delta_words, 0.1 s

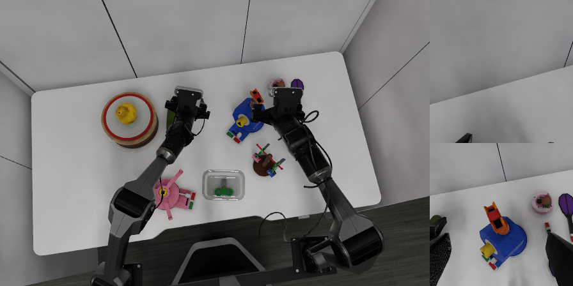R 157 964 382, -18 70 69, 98 19 7, 89. L -80 1140 472, 10 63 77, 97 12 -23, 64. Camera 1257, 0 96 27, 100 0 0

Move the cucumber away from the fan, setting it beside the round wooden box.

R right 0 open 1 L left 42 down 32 near 45 tipnear 13 ccw 12 tipleft 9 open 1
